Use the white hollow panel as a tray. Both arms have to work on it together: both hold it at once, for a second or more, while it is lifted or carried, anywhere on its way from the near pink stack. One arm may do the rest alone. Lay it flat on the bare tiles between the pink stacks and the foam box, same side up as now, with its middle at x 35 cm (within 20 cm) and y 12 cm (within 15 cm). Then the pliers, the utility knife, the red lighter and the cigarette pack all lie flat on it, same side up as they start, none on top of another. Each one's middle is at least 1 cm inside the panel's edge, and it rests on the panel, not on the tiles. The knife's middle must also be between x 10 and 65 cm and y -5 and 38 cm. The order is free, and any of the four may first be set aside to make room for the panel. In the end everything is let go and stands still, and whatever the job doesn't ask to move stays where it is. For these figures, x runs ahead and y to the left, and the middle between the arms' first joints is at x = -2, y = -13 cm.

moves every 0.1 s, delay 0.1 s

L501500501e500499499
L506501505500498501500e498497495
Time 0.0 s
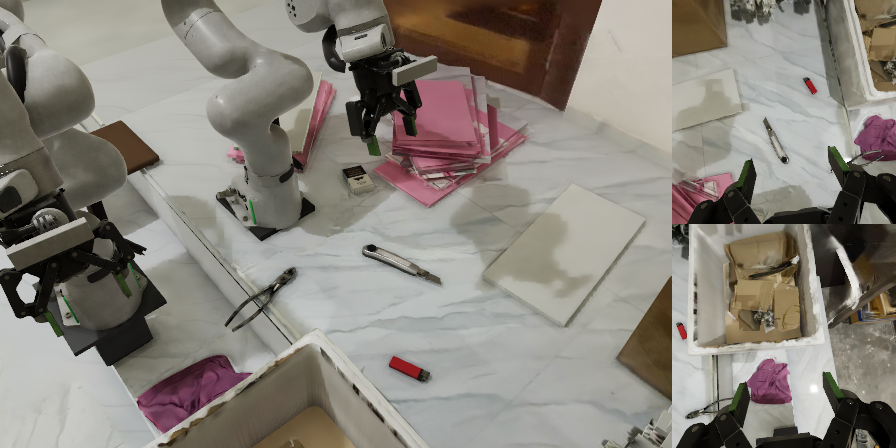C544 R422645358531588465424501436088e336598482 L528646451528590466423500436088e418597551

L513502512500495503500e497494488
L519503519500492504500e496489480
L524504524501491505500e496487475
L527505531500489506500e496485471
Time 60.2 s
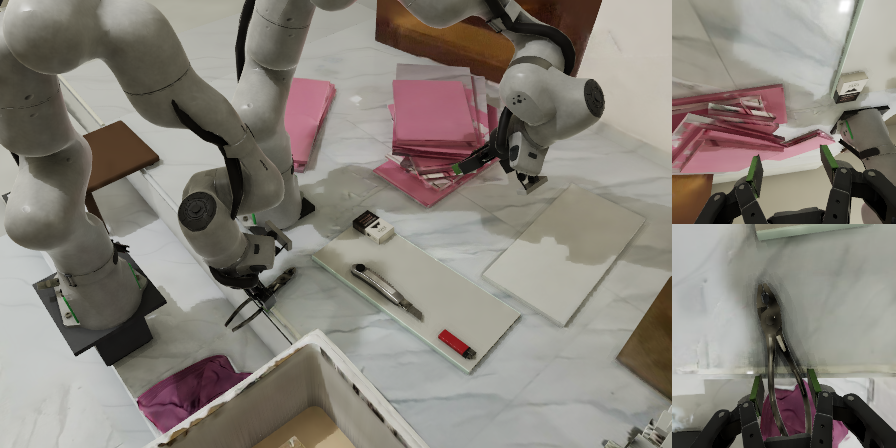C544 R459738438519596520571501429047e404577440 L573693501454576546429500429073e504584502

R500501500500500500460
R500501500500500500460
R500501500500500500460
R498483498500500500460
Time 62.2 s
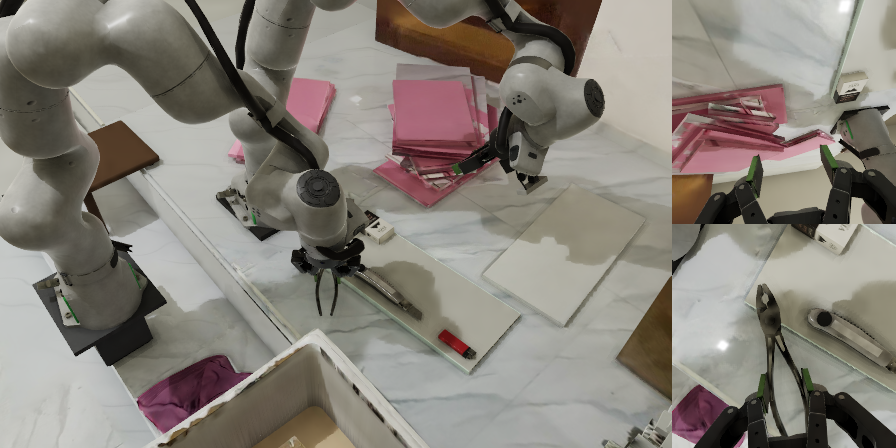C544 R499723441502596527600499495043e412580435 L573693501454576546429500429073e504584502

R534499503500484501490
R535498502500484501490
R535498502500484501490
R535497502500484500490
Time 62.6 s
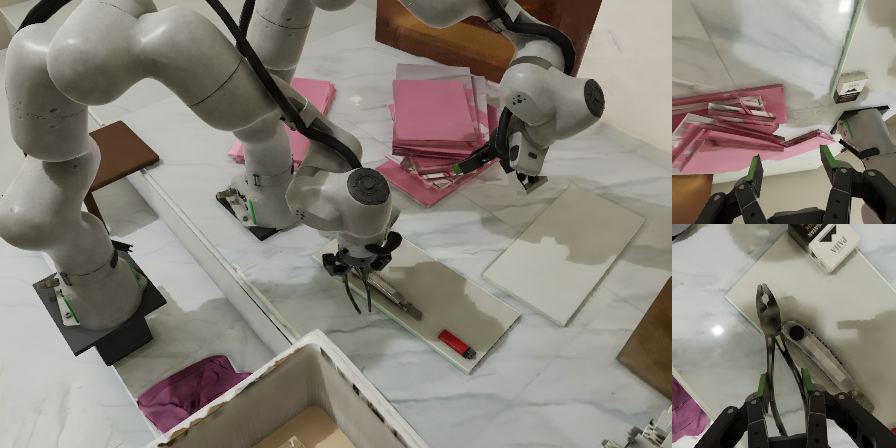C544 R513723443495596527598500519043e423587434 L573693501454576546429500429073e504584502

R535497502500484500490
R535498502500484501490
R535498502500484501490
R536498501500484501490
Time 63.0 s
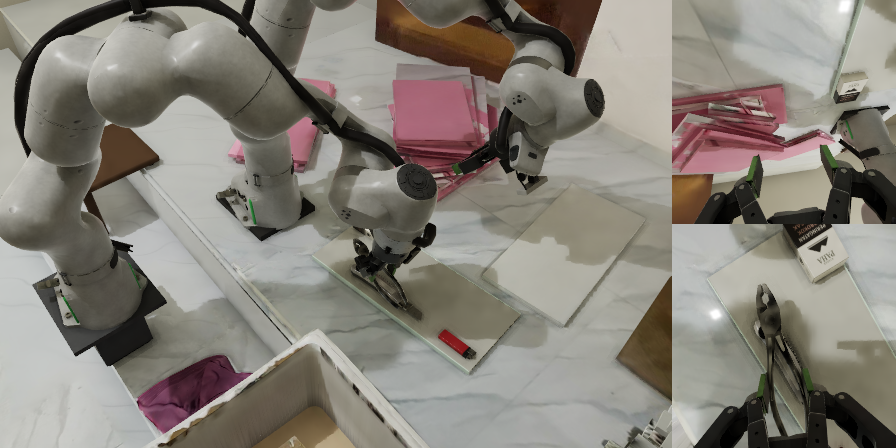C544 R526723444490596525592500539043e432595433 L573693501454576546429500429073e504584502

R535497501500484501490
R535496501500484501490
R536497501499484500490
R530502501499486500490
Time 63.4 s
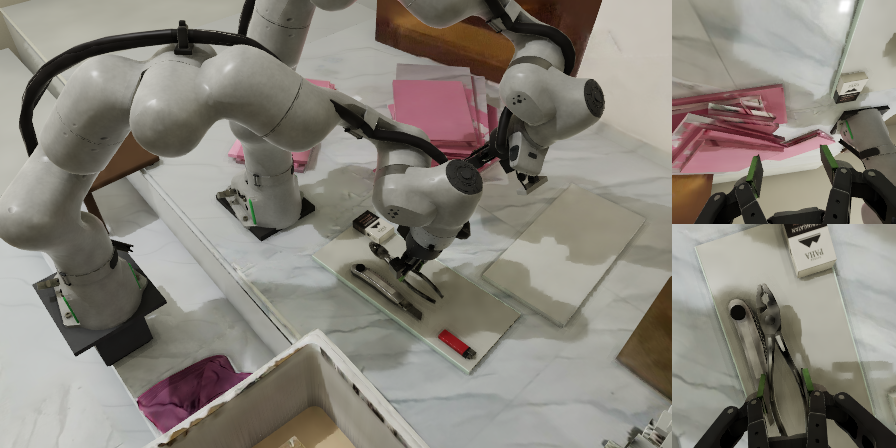C544 R542724446483596522578499563043e443608433 L573693501454576546429500429073e504584502

R525506501499488501490
R513504499500494501490
R506506498
R500508498
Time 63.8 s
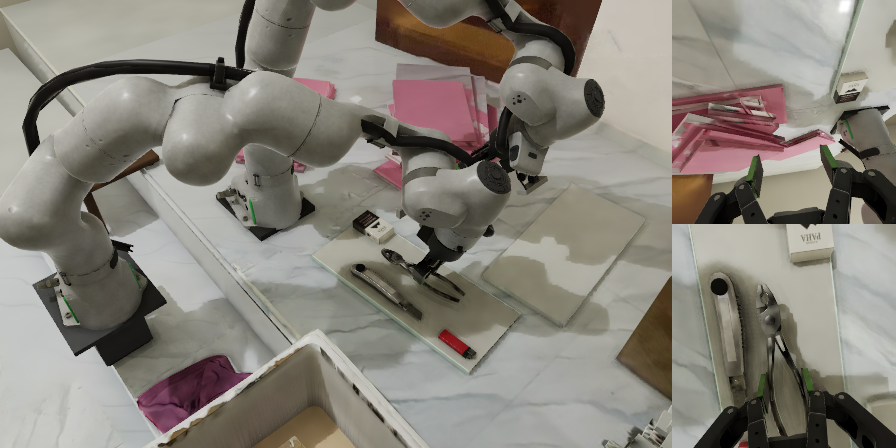C544 R548727446480596520571500570043e450619433 L573693501454576546429500429073e504584502

R501512500
R502511500
R502504499
R501501498
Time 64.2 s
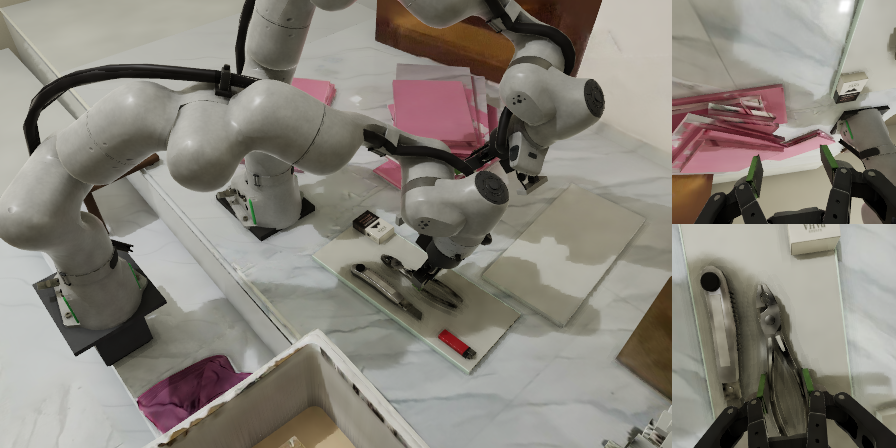C544 R548733446480596520571500570043e451621432 L573693501454576546429500429073e504584502

R501503498
R501505498
R501505498
R501503499
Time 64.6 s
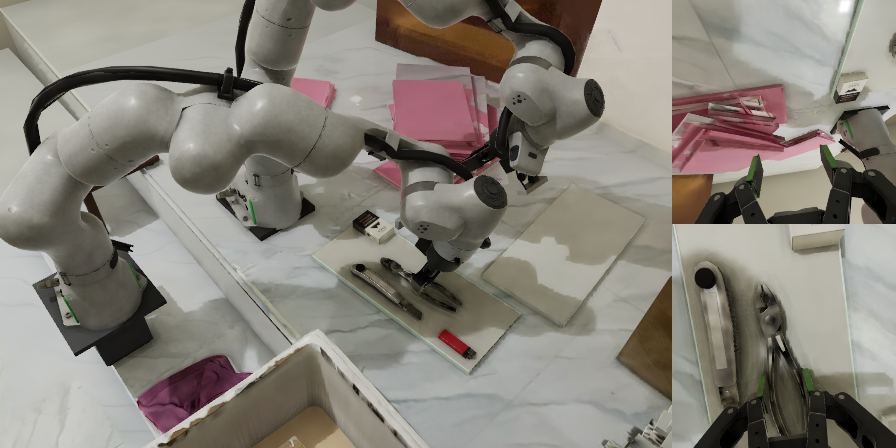C544 R548735446480596520571500570043e451622432 L573693501454576546429500429073e504584502

R501501499499500500516
R501500498499500500516
R501500498499500500516
R501499498499500500509
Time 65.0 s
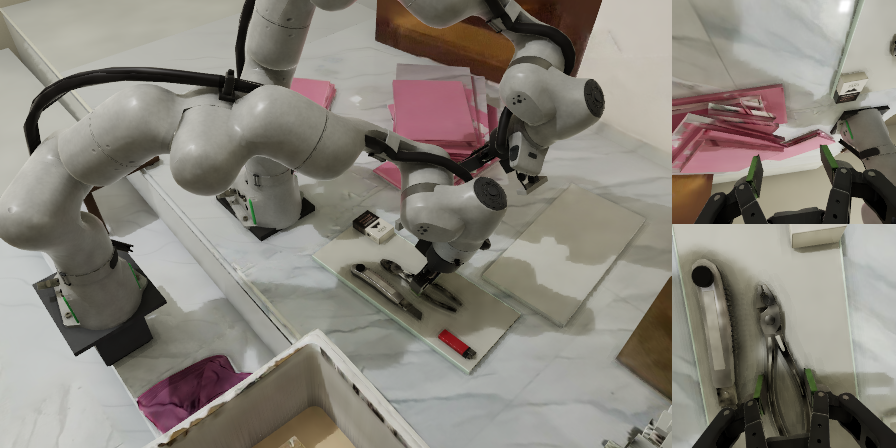C544 R548736446480596520571500570058e451623432 L573693501454576546429500429073e504584502

R501498498
hold
hold
hold
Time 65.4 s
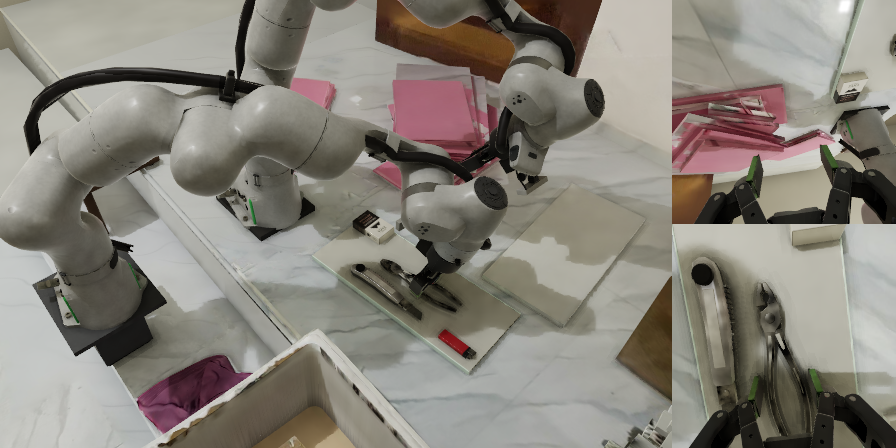C544 R548735446480596519571501570058e451622432 L573693501454576546429500429073e504584502

hold
R500482500
R500465500
R496453498
R493457496
R490462492
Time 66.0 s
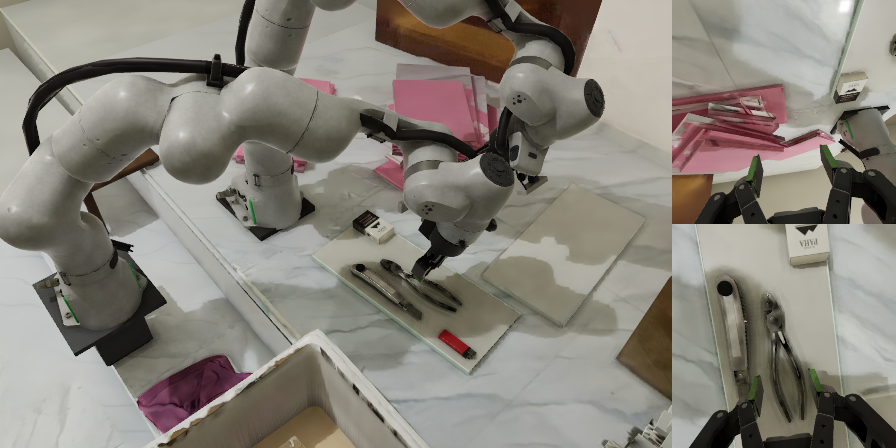C544 R548719445480596519571501570058e447615432 L573693501454576546429500429073e504584502

R488460490
R491475493
R496494498
R500508502
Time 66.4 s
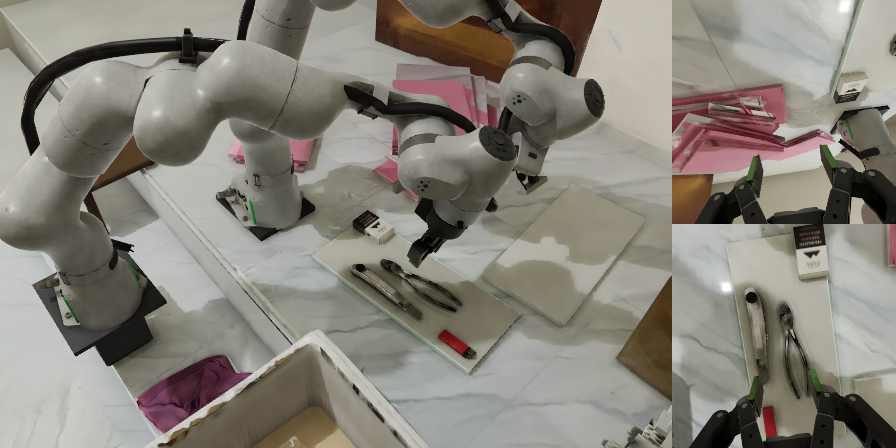C544 R544708442480596520571501570058e443607431 L573693501454576546429500429073e504584502

R502504501
R501498500
hold
R499502500
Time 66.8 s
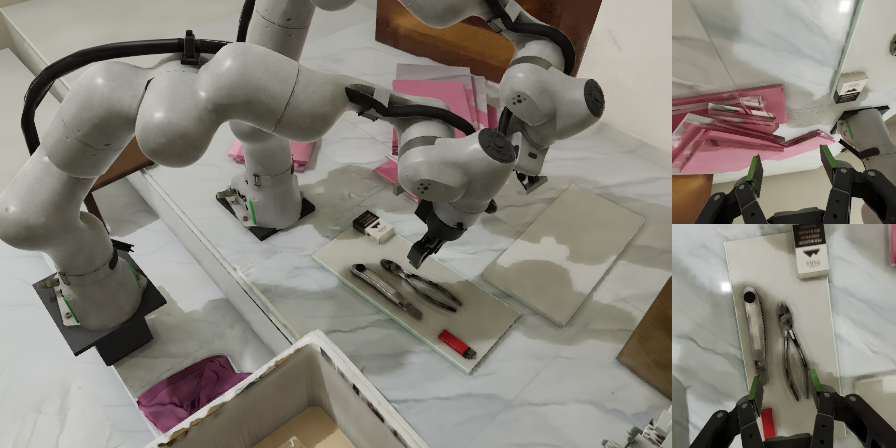C544 R544709443480596519571501570058e443608431 L573693501454576546429500429073e504584502

hold
hold
hold
hold
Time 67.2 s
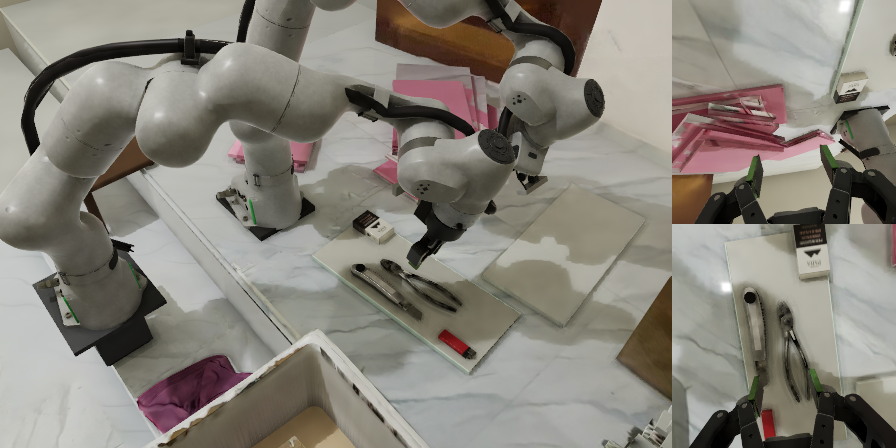C544 R544709443480596519571501570058e443608431 L573693501454576546429500429073e504584502

hold
hold
hold
hold
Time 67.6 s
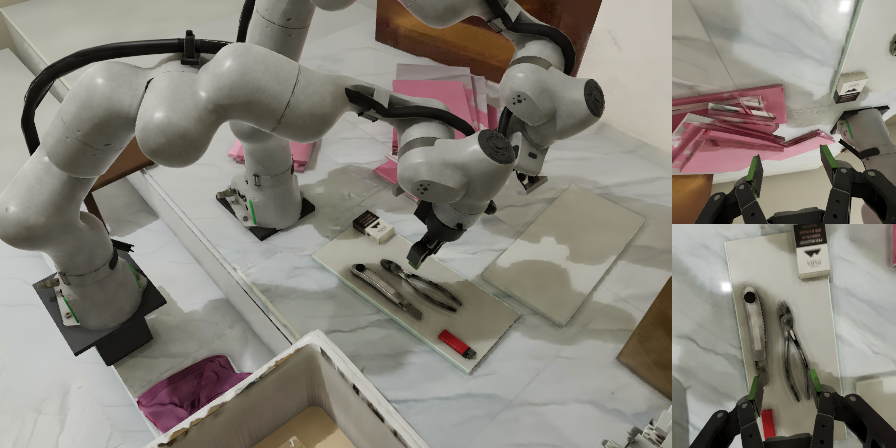C544 R545709443480596519571501570058e443608431 L573693501454576546429500429073e504584502

hold
hold
hold
hold
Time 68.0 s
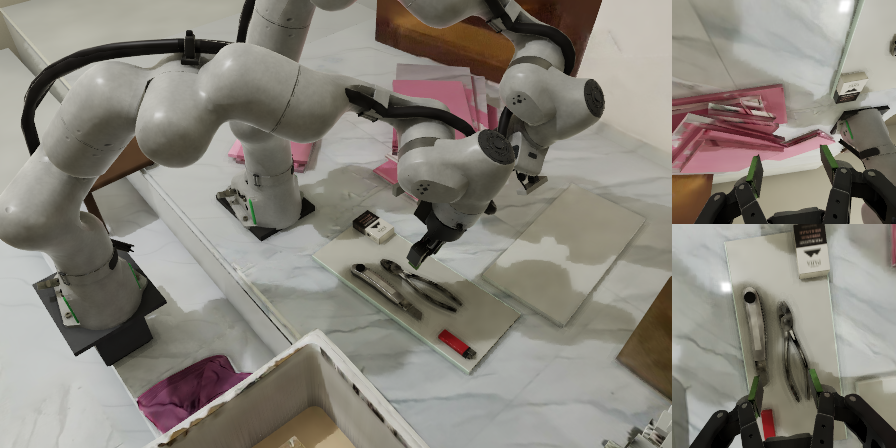C544 R545709443480596519571501570058e443608431 L573693501454576546429500429073e504584502

done
